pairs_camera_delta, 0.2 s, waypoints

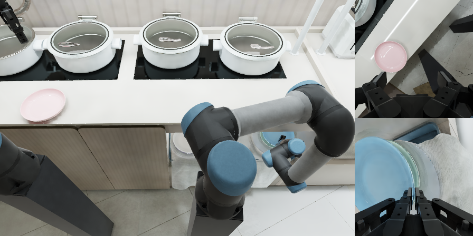R 593 168 1343, 13 12 98, -21 97 -10, 5. L -487 -257 699, 0 61 79, 66 59 -46, 85. Camera 1323, 0 -60 -80

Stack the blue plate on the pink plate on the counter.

R: position x=+4 y=-3 z=-2 rotation rx=+0.3 ry=+0.3 rz=-0.2 grip=-5 | L: position x=+0 y=+0 z=+0
